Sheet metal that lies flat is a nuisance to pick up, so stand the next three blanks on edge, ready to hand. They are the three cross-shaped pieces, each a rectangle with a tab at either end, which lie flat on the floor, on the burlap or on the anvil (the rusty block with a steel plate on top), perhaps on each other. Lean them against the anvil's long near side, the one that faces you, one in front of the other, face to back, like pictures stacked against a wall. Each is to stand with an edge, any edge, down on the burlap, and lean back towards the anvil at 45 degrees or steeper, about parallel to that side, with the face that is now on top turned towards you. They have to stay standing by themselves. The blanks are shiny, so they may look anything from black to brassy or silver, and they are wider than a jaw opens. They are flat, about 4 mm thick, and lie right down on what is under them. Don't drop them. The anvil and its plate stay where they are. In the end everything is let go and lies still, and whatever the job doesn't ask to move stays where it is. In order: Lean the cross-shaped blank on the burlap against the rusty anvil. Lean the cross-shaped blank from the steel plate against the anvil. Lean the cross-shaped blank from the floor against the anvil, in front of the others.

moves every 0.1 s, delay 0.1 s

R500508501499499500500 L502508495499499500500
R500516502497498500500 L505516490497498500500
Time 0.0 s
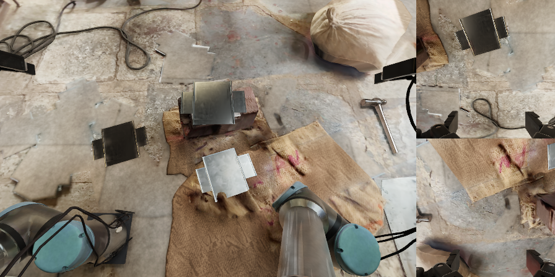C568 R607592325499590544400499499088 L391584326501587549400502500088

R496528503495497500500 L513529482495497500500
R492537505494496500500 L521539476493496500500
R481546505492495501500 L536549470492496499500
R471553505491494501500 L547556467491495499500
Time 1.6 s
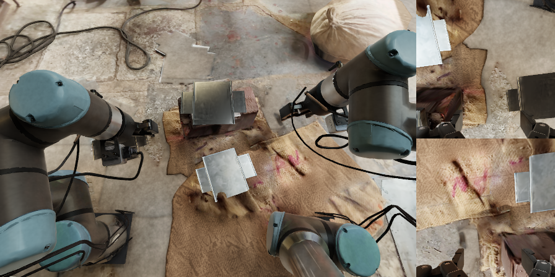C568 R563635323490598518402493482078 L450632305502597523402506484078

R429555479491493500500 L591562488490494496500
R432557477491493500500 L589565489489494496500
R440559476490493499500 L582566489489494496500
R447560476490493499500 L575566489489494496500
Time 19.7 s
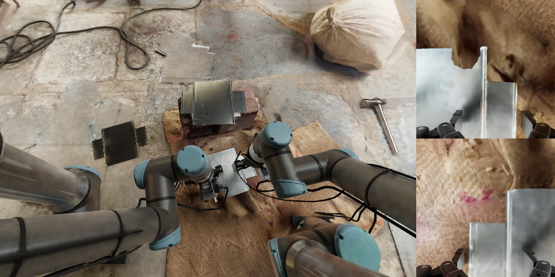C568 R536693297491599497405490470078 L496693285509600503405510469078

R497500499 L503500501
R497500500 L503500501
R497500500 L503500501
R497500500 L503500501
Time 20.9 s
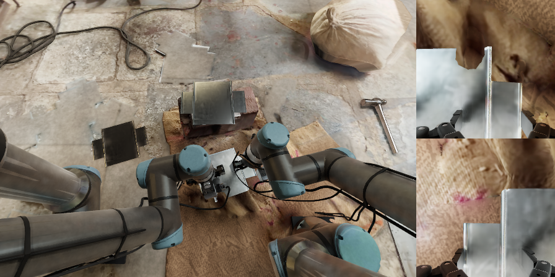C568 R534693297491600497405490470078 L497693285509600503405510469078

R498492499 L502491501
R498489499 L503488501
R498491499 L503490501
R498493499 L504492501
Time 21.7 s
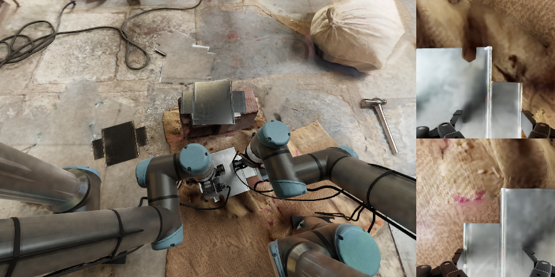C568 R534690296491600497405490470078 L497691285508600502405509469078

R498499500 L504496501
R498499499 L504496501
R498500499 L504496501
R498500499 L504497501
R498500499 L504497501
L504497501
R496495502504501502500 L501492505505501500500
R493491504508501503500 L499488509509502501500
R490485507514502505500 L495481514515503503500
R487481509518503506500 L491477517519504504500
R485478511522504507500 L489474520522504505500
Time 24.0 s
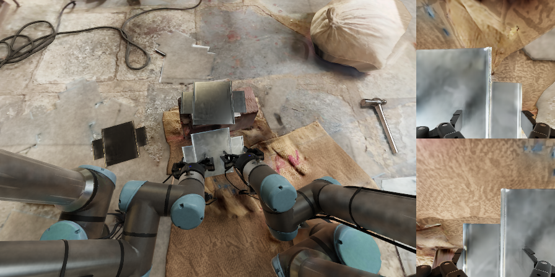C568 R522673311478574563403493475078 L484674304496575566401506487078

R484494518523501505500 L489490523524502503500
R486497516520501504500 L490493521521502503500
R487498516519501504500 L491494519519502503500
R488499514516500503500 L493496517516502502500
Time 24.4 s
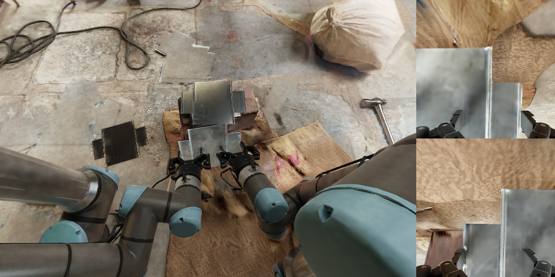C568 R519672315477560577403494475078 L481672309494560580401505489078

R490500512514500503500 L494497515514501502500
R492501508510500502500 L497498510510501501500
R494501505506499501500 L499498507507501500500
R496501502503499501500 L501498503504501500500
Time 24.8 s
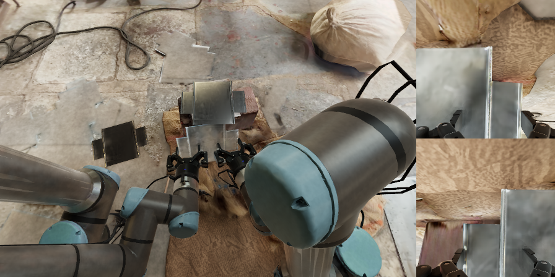C568 R517671319476550583403495475078 L478672313494550586401504491078

R497501501 L502498502
R497501500 L502498500
R497501500 L503498500
R497501500 L503498500
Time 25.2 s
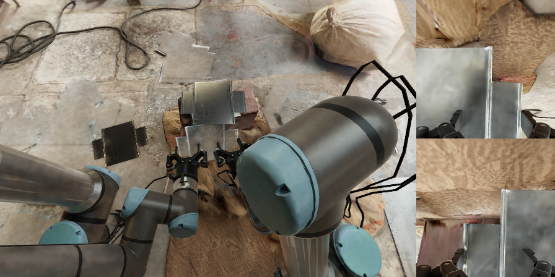C568 R516671319476548584403495475078 L478672314494548587400504491078

R498500500 L503498500
R503500501 L497498499
R509500501 L492498498
R510497501498500500500 L490495497499500499500
R512494501497500499500 L488492497497500499500
R508482500492501498500 L490481497492500498500
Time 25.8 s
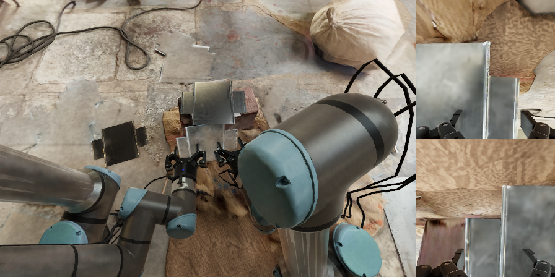C568 R517671319475548584404494474078 L477671313495548587400505491078

R504471498487501497500 L492471497487501497500
R502461499482501497500 L495458500480502496500
R501464498483501497500 L497463501483502497500
R501458500480502497500 L499456503479503496500
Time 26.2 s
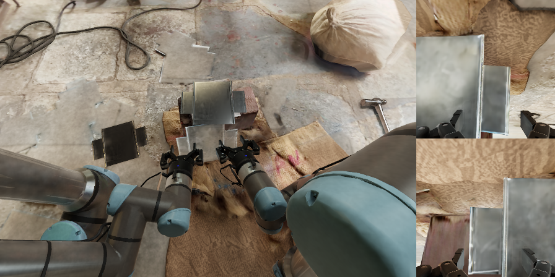C568 R518666320476556579403494475078 L475665313496557582401506491078

R502465499484502498500 L500466503485503497500
R502460504480503498500 L501461509482504496500
R503456508477503498500 L503457514479505496500
R505452518473504498500 L506452525474506495500
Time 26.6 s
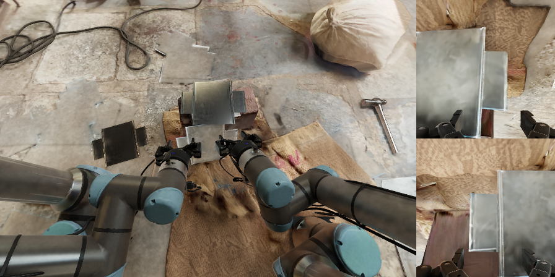C568 R518657320479568570403492478078 L475657314499569573401507492078

R507448525469504498500 L508448534470507494500
R510446538464505498500 L511446549465508493500
R512445548460505498500 L513444561461508492500
R513449556458505498500 L514447570460508493500
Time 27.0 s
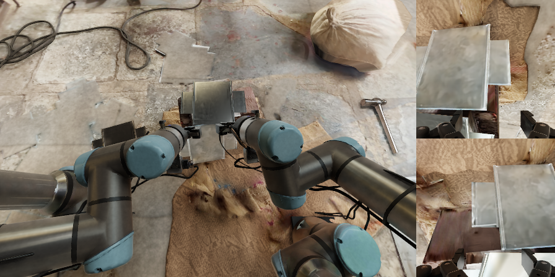C568 R519646327482584551402490483078 L476646321505585553401509495078

R514453560458505499500 L514450575460507493500
R513461556462505499500 L512458571464506494500
R512467552466505500500 L510465565467505495500
R510475541473504500500 L507473551474504496500
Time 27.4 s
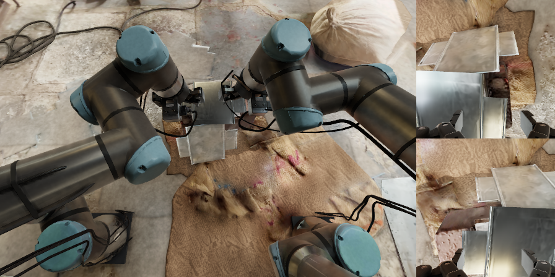C568 R522635341485597520401487491078 L480634337511597522401512497078

R508481533479503500500 L505480540479503497500
R506488522486502500500 L503487526486502498500
R504493513492501500500 L502492516492501499500
R503497507495501500500 L501495509496501499500
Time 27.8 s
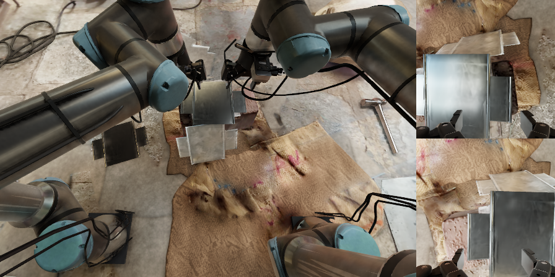C568 R524629349485599502401486497078 L481629348514599503401514497078

R502499503 L500497504
R501500502 L500498502
hold
hold
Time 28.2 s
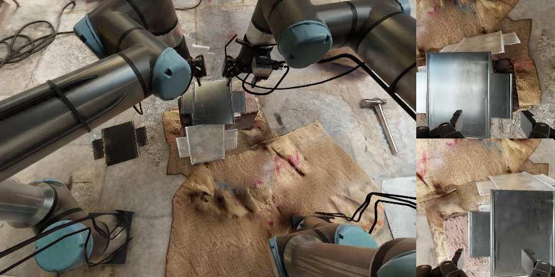C568 R524629350485599499401485498078 L482628349515599501401515498078

hold
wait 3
R501507500 L499508500
R501514501 L499516501
R501526502 L498528502
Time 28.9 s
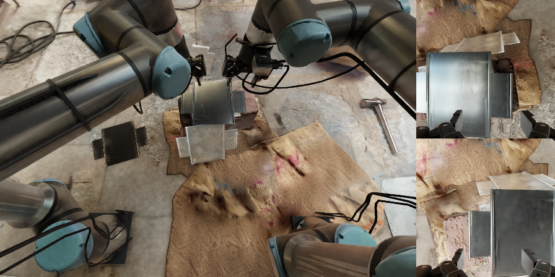C568 R524629351485599499401485498078 L481628349515599501401515498078

R502536502 L498538503499500501500
R502543502 L498545503
R502547502 L498550503
R501545501 L498547502
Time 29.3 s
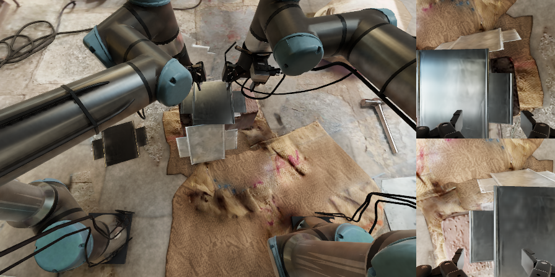C568 R524637351485599499401485498078 L481636350514599500401514498078

R501541500 L499544501
R500533500 L499535501
R500527499 L500528500
R500518499 L500519500
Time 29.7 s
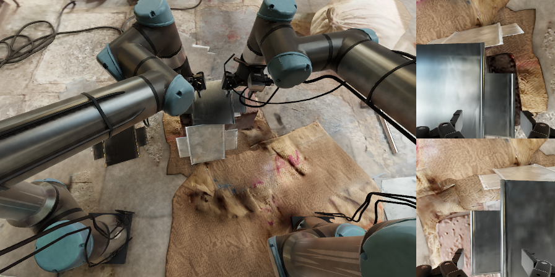C568 R525646352485599499401485498078 L481647350514599500401514498078

R500511499 L500512500
R500506499 L500507500
R500503499 L500504500
R500502500
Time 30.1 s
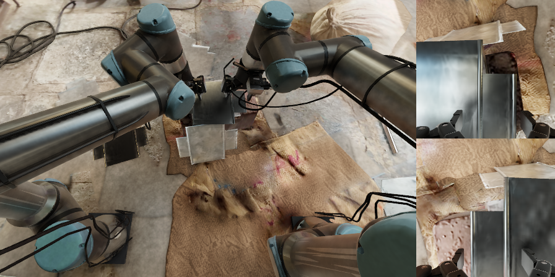C568 R525650351485599499401485498078 L481650350514599500401514498078

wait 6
R498499500 L502499500
R497499500 L503499500
R495499500 L505499500
R495500500 L505500500
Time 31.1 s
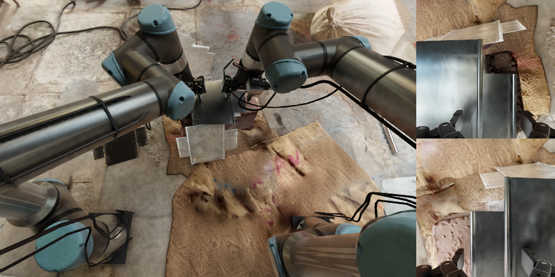C568 R524650351485599499401485498078 L481650350514599500401514498078

R495500500 L505500500
R496500500 L504500500
R496500500 L504500500
R496500500 L504501500
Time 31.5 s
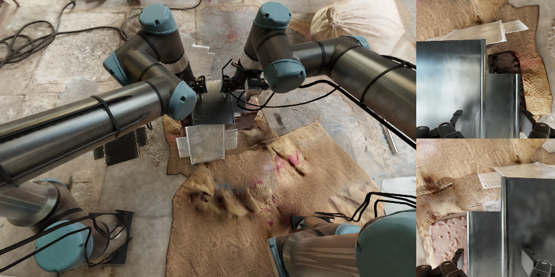C568 R523650351485599499401485498078 L482650351514599500401514498078

R497500500 L504501500
R497500500 L504501500
R498500500 L504501500
R498500500 L503501500
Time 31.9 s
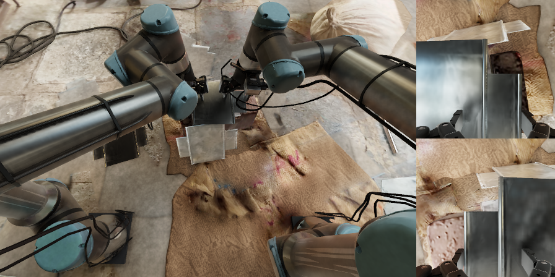C568 R523650351486599499401485498078 L483650351514599500401514498078

R498500500 L503500500
R498499500 L503499500
R497498500 L503498500
R497496500 L503496500
R497495500 L504495500
R497492499 L504492499
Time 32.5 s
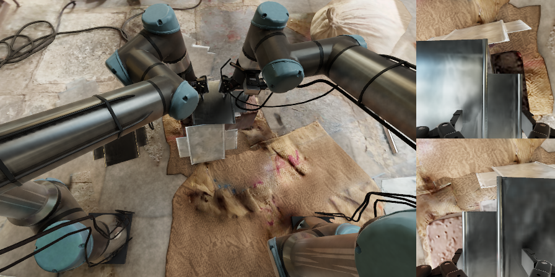C568 R523650352486599499401486498078 L483650351514599500401514497078

R497489499 L504489499
R497490499 L504490499
R497492499 L504491499
R497494499 L504493500
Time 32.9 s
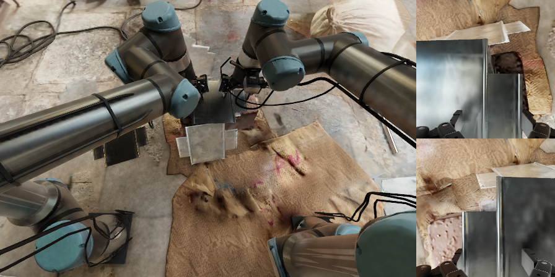C568 R523648352486599499401486498078 L483649351513599499401513497078

R497496499 L504495500
R497497499 L504496500
R497497499 L504497500
R497498499 L503497500
R497498499 L503497500
R497498499 L503497500
R497498499 L503497500
R497498499 L503497500
R497498499 L503497500
R498494492505498500500 L503493491505499499500
R498489485509497501500 L503489482509498499500
R498487475514496501500 L503487471515496499500
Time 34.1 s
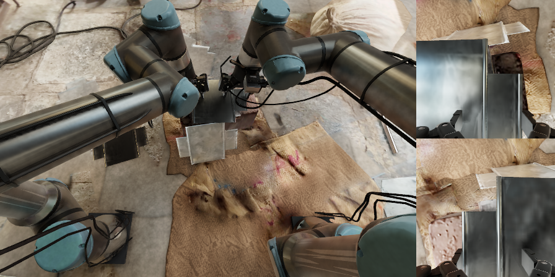C568 R522647351486599500401486498078 L483648350513599500401513497078

R497485468519494501500 L503485462519495500500
R496488464522494502500 L502487458522495500500
R496491462524494502500 L501490456524495500500
R495495462525494503500 L501494457525495500500
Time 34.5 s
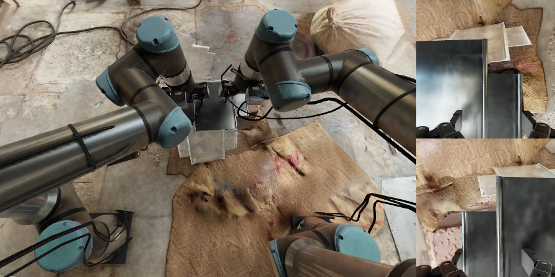C568 R522644345486598513401487492078 L483645342512598515401512495078

R495499462526495503500 L500498458526496500500
R495503464526495503500 L500502461526496501500
R494506465526495503500 L500505462527496501500
R494510466527496503500 L499509464527497501500
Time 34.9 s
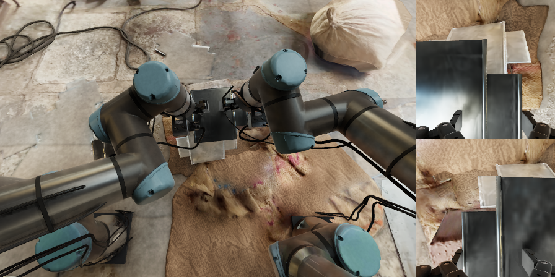C568 R522644336483593533402487485078 L482645332509593536401512494078

R494513466527496504500 L499511466527497501500
R494517468527496504500 L499515467527498501500
R493520468527496505500 L498518469528498502500
R493524471527496505500 L498523471528498502500
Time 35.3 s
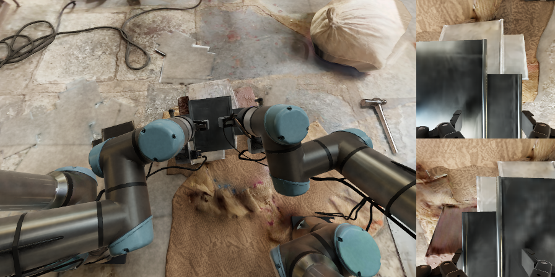C568 R521647329480583552403489479078 L482648323505583556401510494078

R492528472527497505500 L497526473528498502500
R492533475527497505500 L496531477527499502500
R491537478526497505500 L496535480527499502500
R491539481524497504500 L495537485525499502500
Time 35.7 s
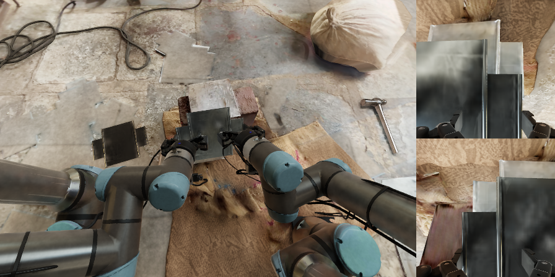C568 R519655323476568569404491475078 L480655317501568573401509494078

R491540484522497504500 L495538488523500502500
R492536487519498503500 L496534492519500502500
R493533490516498503500 L496530494516500502500
R494523492511498502500 L498520497511500501500
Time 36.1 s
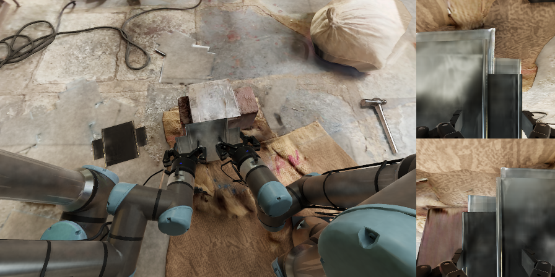C568 R517664321473554580404493472078 L478664314499553585400507494078

R496515494507498502500 L500512498507500500500
R497508496504499501500 L501506499504500500500
R498504497 L502502500
R498502498
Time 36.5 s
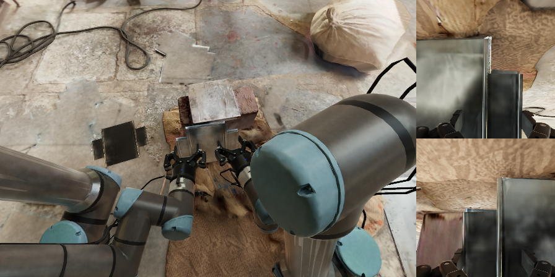C568 R517668319472547583405494471078 L478669313498547588400506494078

R498501499 L502499500
R498500499 L502499500
R498500499 L502498500
R498500499 L502498500
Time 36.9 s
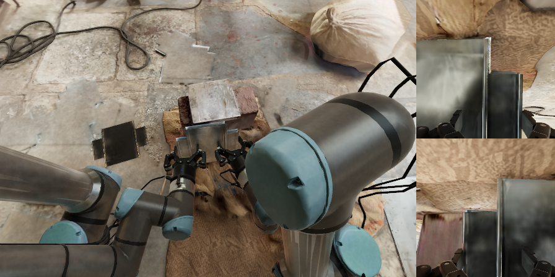C568 R517668319472547584404494471078 L478669313498547588400506494078

R498500499 L502498500
R504500500 L497498499
R509500501 L491498497
R509498498498500500500 L487497496499502499500
R508497496496501499500 L484496495497502499500
R499492489490504498500 L479492493491504498500
R489487483485506498500 L476488490485506498500
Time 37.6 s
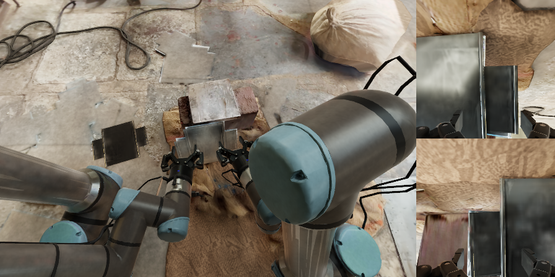C568 R518668319471548583405493471078 L475668312499548588400507495078

R478483477479508497500 L467483488477509497500
R478483479481507498500 L473486490481507498500
R471481476477508497500 L466484489476509497500
R477484480482507498500 L475489492482507498500
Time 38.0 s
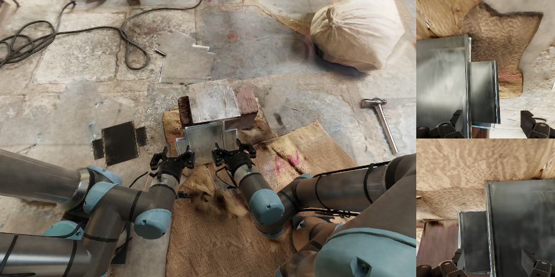C568 R514666315477560576403491477078 L469665310504560580400508499078

R466483478477508497500 L465487491477507498500
R457482476473509497500 L456486491473508499500
R441483474469510497500 L441486490469509499500
R429483473466510498500 L430485490466509499500
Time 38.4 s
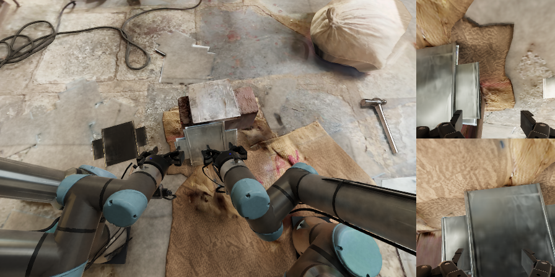C568 R505662310482574565402489485078 L460662308509575566400509503078

R416486475467510498500 L418488490467509500500
R407490477468509499500 L410490491469508500500
R402497484472506498500 L407495493473505499500
R400502490475504498500 L405499496476503499500
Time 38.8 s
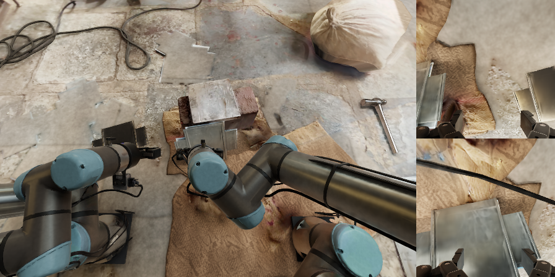C568 R486659305488589543401488496078 L441660306511590542401509507078

R404508501478500498500 L409505500480499499500
R408513509481497498500 L412510504483496500500
R415517519484494499500 L419514508485493500500
R421520526485491499500 L424517512486490500500
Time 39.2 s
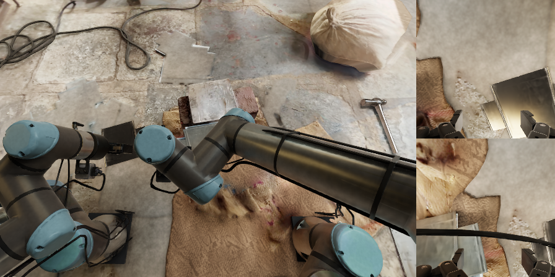C568 R462661304490596525401489499078 L418661305511596524401510505078

R424525536486487498500 L427522516487487499500
R425528545486484498500 L428525520487484499500
R428530552487482498500 L431528524488481499500
R431531557488480498500 L434530526488480498500
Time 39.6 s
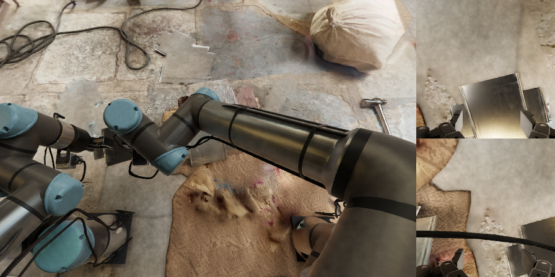C568 R443666312489599513401490491078 L401665309509599514401510494078

R440529554489481498500 L443528525489481498500
R448527550491483498500 L451526523491482498500
R460522540493486498500 L462521518493486498500
R470517532494489498500 L471517514495489499500
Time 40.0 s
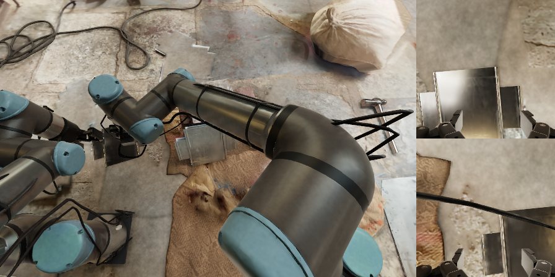C568 R427673325490599502403490476078 L386672315509599506403510477078

R481512521496493499500 L481511510497493499500
R489507513497496499500 L488507506498496500500
R495504507 L494504504
R498502504 L497502502
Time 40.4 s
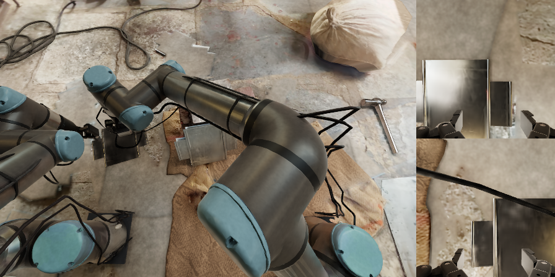C568 R421676330491600497405490470078 L381675318509600503405510470078

R500501503 L498501501
R501501502
R501501502
hold
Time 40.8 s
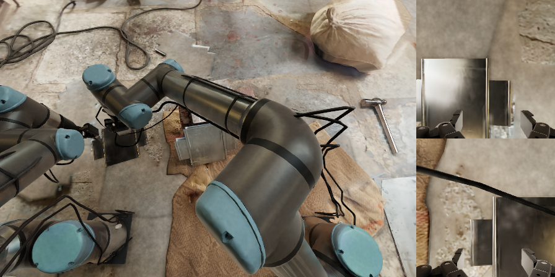C568 R421676331491600497405491469078 L380675318509600503405510469078

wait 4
R499509501 L500509501
R499518502 L499519503
R499532503 L498534503
R499543504500499500500 L497546504500499499500
